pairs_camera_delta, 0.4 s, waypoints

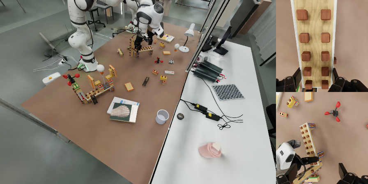R 103 -493 1049, -8 14 99, 5 99 -13, 85. L -22 -501 1322, -27 67 69, 39 73 -55, 64. Camera 860, 6 -60 -80

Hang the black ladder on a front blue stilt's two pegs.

R: position x=+1 y=+0 z=+1 rotation rx=+0.5 ry=+0.3 rz=+0.1 grip=-1 | L: position x=+11 y=+17 z=+17 rotation rx=+1.7 ry=+1.0 rz=-1.2 grip=-40
